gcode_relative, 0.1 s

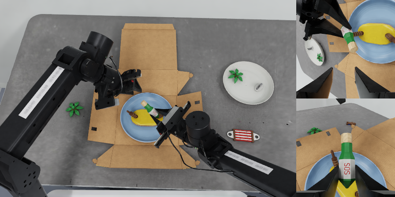R 302 -28 130, 61 70 -38, 77 -63 7, 22. L 342 35 215, 5 -63 -77, 9 77 -63, 31. Camera -1 -2 848, 45 0 -89, 0 -100 0

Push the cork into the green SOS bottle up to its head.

T1 G91 G1 X-2.6 Y-1.9 Z-10.8 A-4.5 B2.2 C5.0 S0.0
T2 G91 G1 X-4.3 Y8.5 Z-3.8 A-1.6 B2.8 C6.2 S31.7
